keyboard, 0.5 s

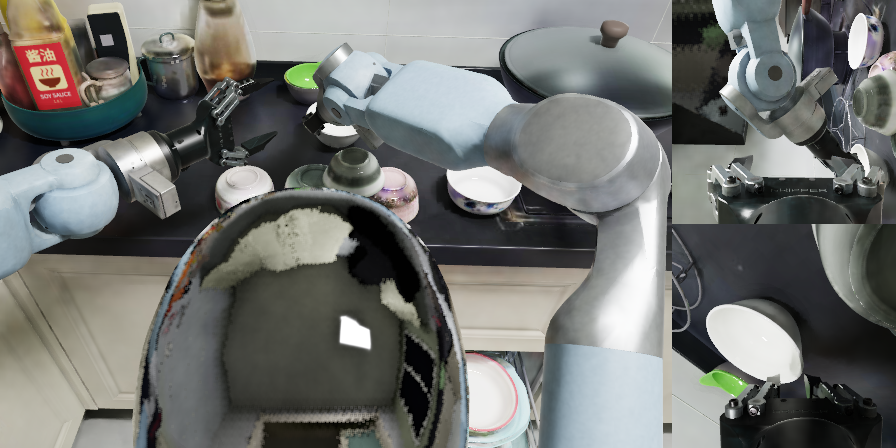R -28 557 876, -24 64 73, -69 42 -59, 27. L -81 410 675, 73 0 69, 0 100 -1, 87. Camera 631, 2 69 72, 100 -2 0

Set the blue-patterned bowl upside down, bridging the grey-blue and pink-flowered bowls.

R> d15 r35 s22 e3 j1 L> x1
